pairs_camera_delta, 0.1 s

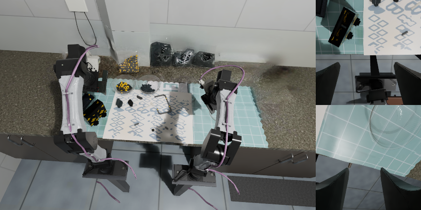R 300 24 888, 8 24 97, 88 -47 4, 50. L -291 -64 794, 1 9 100, 100 6 -2, 87. Camera 952, 2 -55 -84

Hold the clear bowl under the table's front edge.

R: position x=+15 y=+14 z=+18 rotation rx=-1.3 ry=+0.9 rz=-10.7 grip=+1
